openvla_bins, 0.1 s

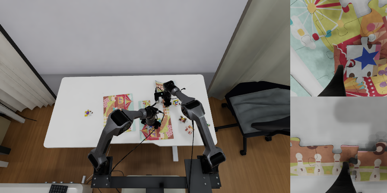R 160 42 1265, 3 51 86, -5 -86 51, 62. L 38 202 1162, 3 49 87, 92 32 -21, 67. Camera 1144, -2 -50 -87

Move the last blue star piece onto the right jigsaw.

128 128 129 128 128 128 151 128 128 128 128 128 128 172
